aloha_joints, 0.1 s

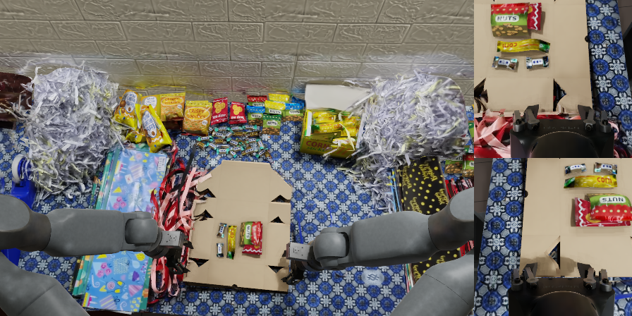R joints 39 48 -123 124 67 -23 1, 268 -126 40, 4 33 -94, 99 -12 0, 68. L joints 134 46 -50 -117 -55 13 18, 300 158 47, -5 -33 -94, -99 12 1, 68. Camera 59 -3 1262, 43 1 -90, -2 -100 -2
[2.341, 0.806, -0.877, -2.037, -0.961, 0.232, 0.309, 0.67, 0.677, 0.834, -2.141, 2.173, 1.165, -0.395, 0.017, 0.67]

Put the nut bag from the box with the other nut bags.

[2.214, 0.729, -0.895, -2.092, -1.035, 0.311, 0.346, 0.68, 0.771, 0.824, -2.110, 2.201, 1.218, -0.431, -0.034, 0.73]
